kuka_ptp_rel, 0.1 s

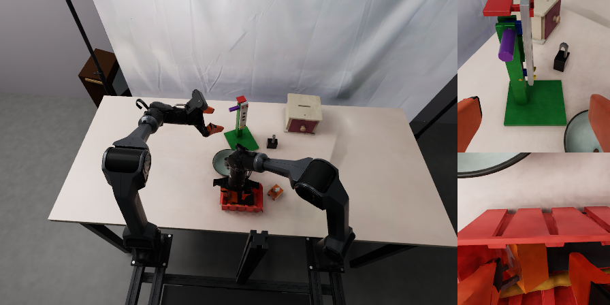R joints 55 117 -77 8 58 50, 196 15 55, -13 2 -99, -5 -100 -1, 57. L joints -5 106 -73 -71 56 105, 425 100 215, 34 -79 -50, -92 -40 1, 90. Camera -193 48 943, 54 0 -84, 2 -100 2

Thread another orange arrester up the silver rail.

R: PTP_REL {A1 -0.88, A2 -2.67, A3 1.02, A4 0.32, A5 0.46, A6 -0.20}
R: GRIP(58.5)
L: GRIP(89.9)
